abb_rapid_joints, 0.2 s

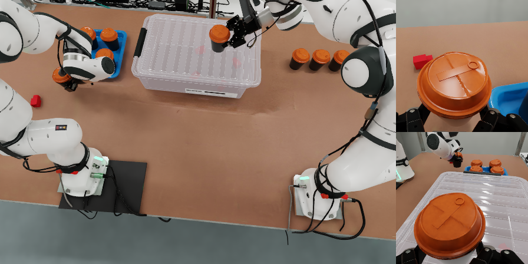R joints 22 27 5 -97 64 121 -112, 559 -48 267, -16 80 -57, 98 20 1, 71. L joints 12 8 -15 -154 84 123 -157, 384 691 97, 12 81 -57, 99 -15 0, 72. Camera -202 -2 1038, 37 2 -93, 9 -100 1
T_ROB_R: MoveAbsJ [21.9,26.9,5.2,-97.0,63.9,120.9,-112.1], vmax, fine, tool0;
T_ROB_R: g_MoveTo 71.4;
T_ROB_L: MoveAbsJ [12.2,7.7,-15.1,-153.5,83.9,122.6,-157.0], vmax, fine, tool0;
T_ROB_L: g_MoveTo 71.9;

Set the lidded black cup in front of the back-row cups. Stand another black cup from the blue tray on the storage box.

T_ROB_R: MoveAbsJ [21.9,26.5,5.2,-97.8,64.0,121.1,-112.4], vmax, fine, tool0;
T_ROB_R: g_MoveTo 32.1;
T_ROB_L: MoveAbsJ [12.2,7.4,-15.0,-153.5,83.8,122.6,-156.9], vmax, fine, tool0;
T_ROB_L: g_MoveTo 32.5;
